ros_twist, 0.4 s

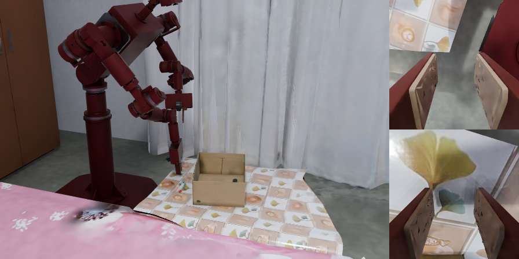R 264 -44 23, 10 3 -99, -24 97 0, 31. L 193 151 211, 12 -23 -97, -94 -33 -4, 27. Camera 959 -1740 905, -32 88 -34, 94 34 0

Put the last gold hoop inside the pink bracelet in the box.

right_twist: {linear: {x: -0.002, y: 0.001, z: -0.010}, angular: {x: 0.00, y: 0.00, z: 0.00}}
right_gripper: {position: 0.031}
left_twist: {linear: {x: 0.000, y: 0.000, z: 0.000}, angular: {x: 0.00, y: 0.00, z: 0.00}}
left_gripper: {position: 0.026}
